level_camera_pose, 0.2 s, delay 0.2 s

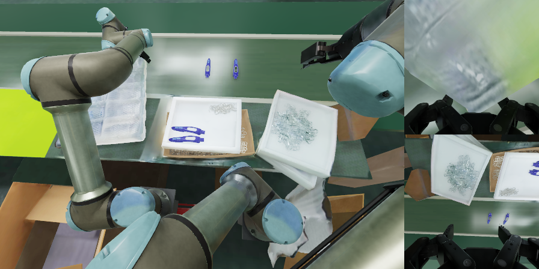R 291 337 344, 7 86 50, -100 3 8, 88. L -395 736 859, 19 95 24, -77 0 64, 88. Camera 785, -5 91 41, 100 6 0
R573584336507586550400503508088 L401684465519595524423500564088

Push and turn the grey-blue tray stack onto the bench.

L394683460519595525420500561088
